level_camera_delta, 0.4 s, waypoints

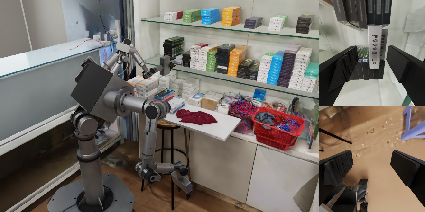R 165 1293 1300, 19 97 17, 61 2 -79, 72. L 115 629 2081, 58 0 81, -1 100 1, 53. Base. Camera 928, 0 44 90, 100 0 0

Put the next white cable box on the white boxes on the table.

R500500500 L520500525500500499499 B500500500
